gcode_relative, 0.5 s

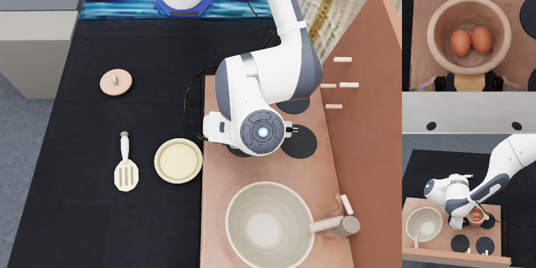R 595 184 93, -51 2 -86, 4 100 0, 60. Camera 946 94 737, -46 -2 -89, -1 100 -2

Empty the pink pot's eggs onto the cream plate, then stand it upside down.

G91 G1 X-0.7 Y0.2 Z0.5 A0.0 B0.0 C-0.3 S0.0
